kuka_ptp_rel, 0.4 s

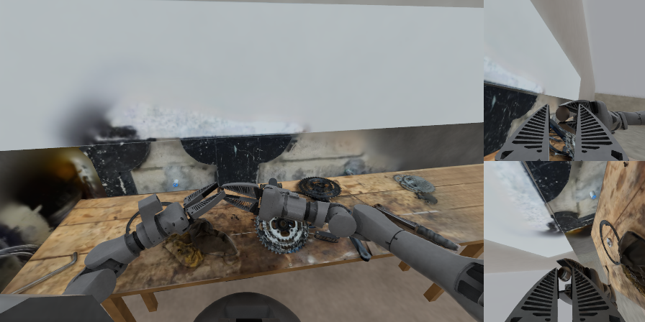R joints -63 -40 -40 -78 144 -57 7, 245 74 182, 25 96 9, -26 16 -95, 24. L joints 94 34 9 -85 -53 -20 -62, 240 100 189, 49 -82 29, -87 -46 15, 51. Base. Camera -233 22 570, 86 0 -50, 0 -100 0

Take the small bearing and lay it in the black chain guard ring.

R: PTP_REL {A1 0.25, A2 -0.05, A3 0.04, A4 0.00, A5 0.06, A6 0.05, A7 0.22}
R: GRIP(17.4)
L: PTP_REL {A1 -0.21, A2 0.93, A3 1.19, A4 0.00, A5 -0.64, A6 -0.49, A7 0.56}
L: GRIP(51.0)
